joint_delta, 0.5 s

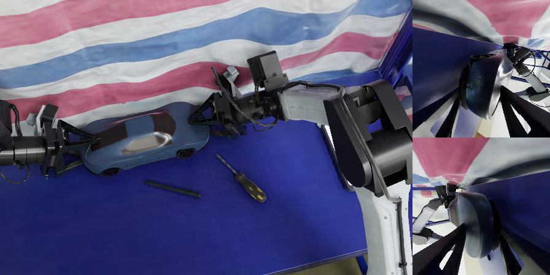R joints 9 130 82 -6 -60 35, 458 -86 47, 14 90 -40, 1 -41 -91, 56. L joints 0 134 94 -41 65 -11, 452 158 52, 7 -90 -42, 6 -42 91, 66. Camera -22 10 833, 49 -11 -86, -23 -97 0

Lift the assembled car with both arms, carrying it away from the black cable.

R501533489537483512498 L495536498517526537498
